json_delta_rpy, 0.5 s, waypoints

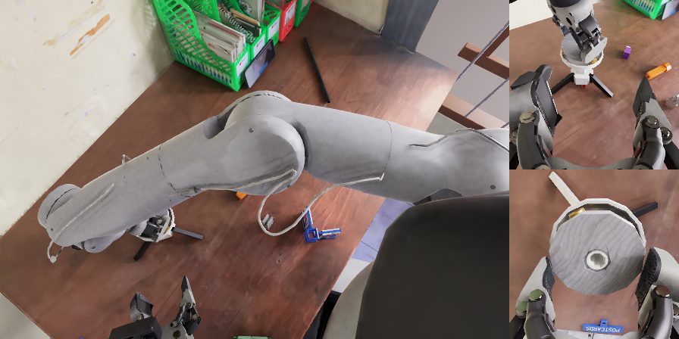R 513 -96 151, -2 -25 -97, -99 12 -1, 84. L 392 22 248, 58 -78 -25, -79 -61 10, 73. Camera 229 -14 903, 12 -34 -93, -94 -34 0

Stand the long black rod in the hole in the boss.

{"right": {"rotation": {"roll": 0.1, "pitch": 0.2, "yaw": -0.2}, "grip": 0.81}, "left": {"position": {"x": 0.0, "y": 0.1, "z": -0.2}, "rotation": {"roll": 0.7, "pitch": 0.4, "yaw": 0.2}, "grip": 0.62}}
